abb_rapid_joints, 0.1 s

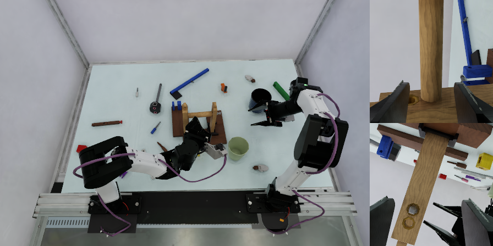R joints -14 99 71 -61 -38 64, 317 -254 129, 18 59 -79, -95 -11 -29, 55. L joints -68 98 38 49 -41 78, 277 -19 158, 88 -45 -15, -17 -2 -98, 37. Camera -185 7 961, 50 2 -87, 0 -100 -3
T_ROB_R: MoveAbsJ [-14.4,99.2,71.3,-61.1,-37.9,64.5], vmax, fine, tool0;
T_ROB_R: g_MoveTo 55.1;
T_ROB_L: MoveAbsJ [-68.0,97.7,37.7,48.7,-40.9,77.6], vmax, fine, tool0;
T_ROB_L: g_MoveTo 36.7;

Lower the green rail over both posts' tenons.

T_ROB_R: MoveAbsJ [-19.2,98.1,75.9,-59.8,-34.2,50.5], vmax, fine, tool0;
T_ROB_R: g_MoveTo 55.6;
T_ROB_L: g_MoveTo 36.6;
